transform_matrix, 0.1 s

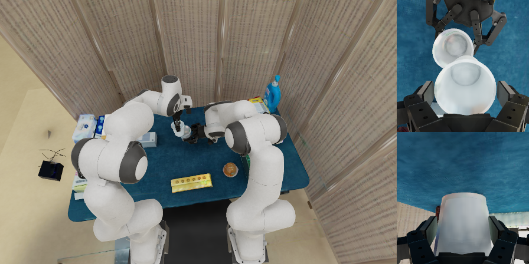R 540 51 103, 18 85 -50, -98 21 0, 59. L 518 88 247, -1 0 -100, -99 -12 1, 72. Camera -197 -31 1209, 56 0 -83, -3 -100 -3
right matrix: -0.108 -0.978 0.179 0.540 -0.492 0.209 0.845 0.051 -0.864 0.003 -0.504 0.103; gripper: 0.059
left matrix: 0.122 -0.992 -0.010 0.518 -0.993 -0.122 0.004 0.088 -0.005 0.010 -1.000 0.247; gripper: 0.072

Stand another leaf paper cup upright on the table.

right matrix: -0.108 -0.978 0.179 0.539 -0.493 0.209 0.845 0.051 -0.864 0.003 -0.504 0.104; gripper: 0.020
left matrix: 0.120 -0.993 -0.008 0.490 -0.993 -0.120 0.000 0.124 -0.001 0.008 -1.000 0.244; gripper: 0.055
